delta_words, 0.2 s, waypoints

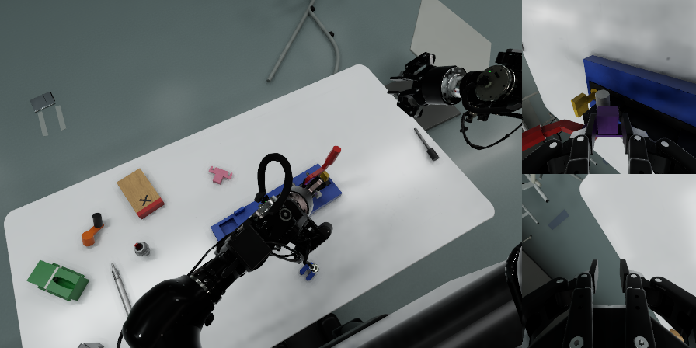R 316 641 551, -36 71 60, -17 59 -79, 29. L 112 771 338, 33 75 57, -68 61 -41, 31. Camera 847, 0 89 45, 100 0 0

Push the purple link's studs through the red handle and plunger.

R tipaway 0 open 1 L left 1 up 1 away 1 tipaway 0 open 1
